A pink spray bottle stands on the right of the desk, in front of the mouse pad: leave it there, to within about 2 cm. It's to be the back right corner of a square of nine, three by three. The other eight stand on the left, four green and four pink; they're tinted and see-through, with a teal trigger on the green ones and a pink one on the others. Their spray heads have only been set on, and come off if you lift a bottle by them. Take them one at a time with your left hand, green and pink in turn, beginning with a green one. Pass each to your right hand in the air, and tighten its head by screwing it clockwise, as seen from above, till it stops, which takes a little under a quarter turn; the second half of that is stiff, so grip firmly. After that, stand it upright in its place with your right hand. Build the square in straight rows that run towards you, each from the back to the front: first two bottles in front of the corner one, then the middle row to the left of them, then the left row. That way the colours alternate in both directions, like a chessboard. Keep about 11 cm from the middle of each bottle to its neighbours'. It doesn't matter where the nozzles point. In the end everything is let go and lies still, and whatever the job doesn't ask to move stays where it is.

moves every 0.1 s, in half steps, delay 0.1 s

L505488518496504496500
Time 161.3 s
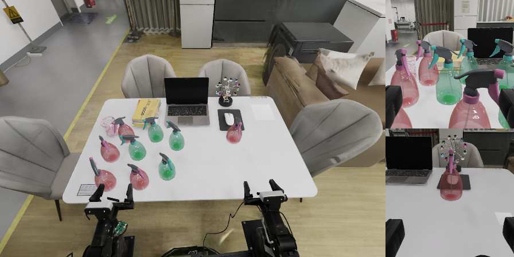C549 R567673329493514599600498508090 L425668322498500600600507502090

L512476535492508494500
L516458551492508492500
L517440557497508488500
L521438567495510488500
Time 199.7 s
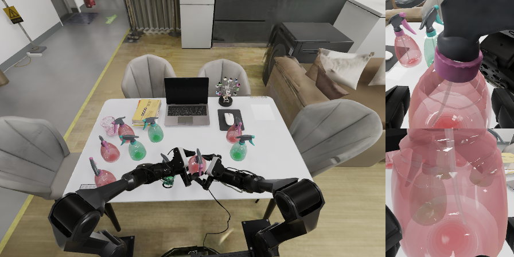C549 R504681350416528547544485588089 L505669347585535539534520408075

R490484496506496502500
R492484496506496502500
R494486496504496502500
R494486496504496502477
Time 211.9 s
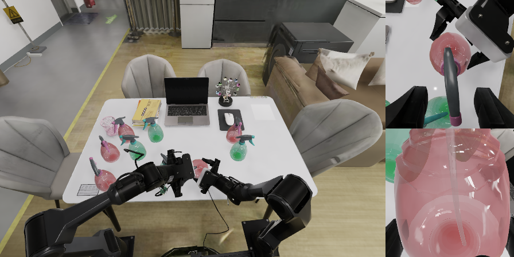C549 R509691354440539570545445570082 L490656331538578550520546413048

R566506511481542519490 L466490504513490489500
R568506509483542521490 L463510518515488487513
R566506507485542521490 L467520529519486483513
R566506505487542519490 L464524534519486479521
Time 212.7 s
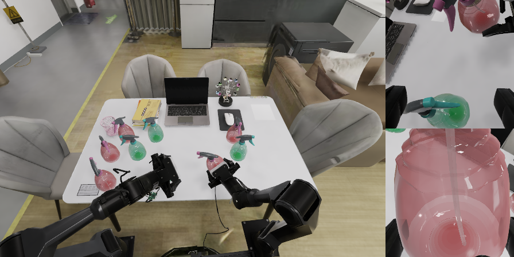C549 R531692358471541587585470543081 L479662337544560567541552425088

R566508499491540518490 L467524529513490473500
R566510499491542518490 L467524525511492472500
R568510497493542518490 L469524523509492472500
R568510495493542516490 L469524521507494472500
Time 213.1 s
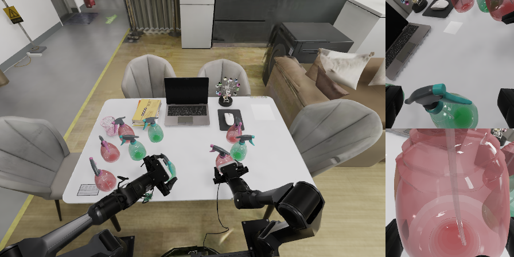C549 R542693359489542590596482521081 L472667341548549573553550432089

R566512493493540516490 L471524519505494472500
R566514493493540514490 L473524515503496470500
R566516493495542514490 L475526515499498472500
R566516495495542512490 L479530513495502472500
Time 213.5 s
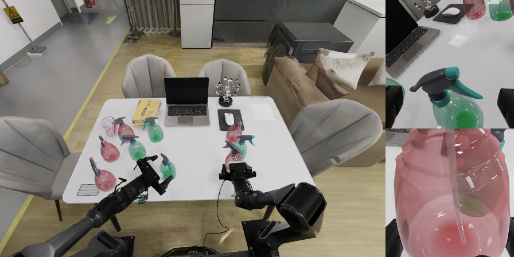C549 R553693359507543590600492496081 L467671344551539576563543435089

R564516497495542512490 L481532511491502472500
R558522503495542512490 L483532511489504471500
R554524510497542512490 L483532511487504471500
R541540514500534508490 L483530511485504471500
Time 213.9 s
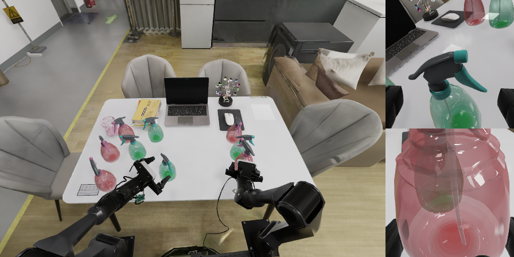C549 R564695359527545585595501469081 L464676345558535573566533432089

R529550513500524502490 L484526509485504473500
R518554511500516500490 L486520509487502477500
R506536510500506498490 L490512506491500484500
R498530508 L486514507491500482500
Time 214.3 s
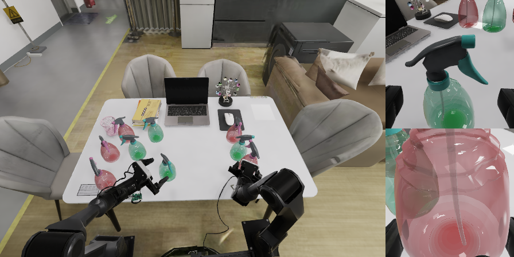C549 R569702360539545581589504455081 L462679346564534568565522427089

R494528506498494496490 L481516511489498479500
R494530502496494496490 L481516511489500477500
R494524502496494498490 L488508509491498482500
R496518500496494498490 L488504509493498484500
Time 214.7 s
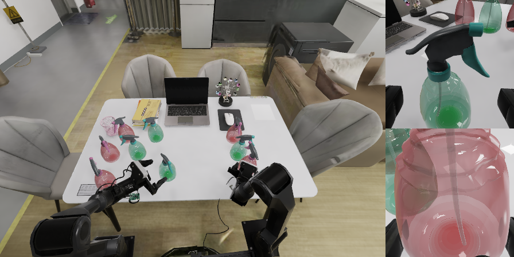C549 R569705361539545581589505455081 L461682346568534565565513425089

R496516500498494496490 L485504513495498484500
R496516500498494496490 L483504515495498482500
R498516498496496496490 L483502515495498482500
R498512498498496496490 L483500515497498484500
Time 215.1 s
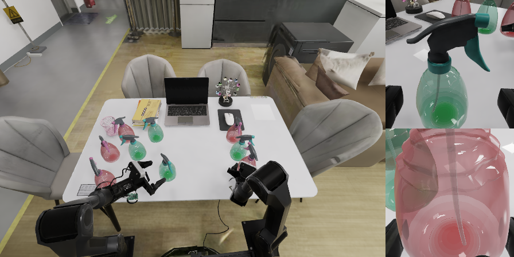C549 R569707361538545581589505455081 L459685346572533562564506423089

R498508498498496494490 L487496513499496486500
R498504500498494494490 L491494514500494490500
R498502500500494494490 L493492512500494492500
R498500500500494494490 L493492512502494492500
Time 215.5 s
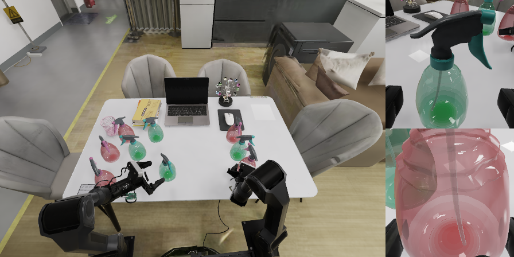C549 R568708361538546580589505455081 L459685346573532561563503423089

R500500500500496494490 L493492512502494492500
R500498500500496494490 L493492512502494492500
L493492512502494494500
R502496498 L494492510502494496500
